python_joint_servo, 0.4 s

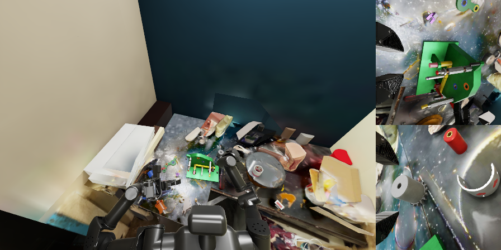R joints -51 -17 29 -88 -132 -82 -73, 646 -241 105, 58 9 -81, -51 82 -27, 74. L joints -5 67 7 -135 145 46 51, 372 149 184, 47 -58 -67, -22 -81 55, 35. Camera -75 76 1192, 70 -1 -71, -2 -100 0
right.servo_j([-0.889, -0.294, 0.498, -1.536, -2.296, -1.424, -1.271])
right.gripper.move(0.074)
left.servo_j([-0.081, 1.170, 0.125, -2.361, 2.537, 0.795, 0.883])
left.gripper.move(0.035)

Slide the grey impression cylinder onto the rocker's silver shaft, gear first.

right.servo_j([-0.931, -0.277, 0.422, -1.425, -2.372, -1.377, -1.291])
right.gripper.move(0.075)
left.gripper.move(0.036)
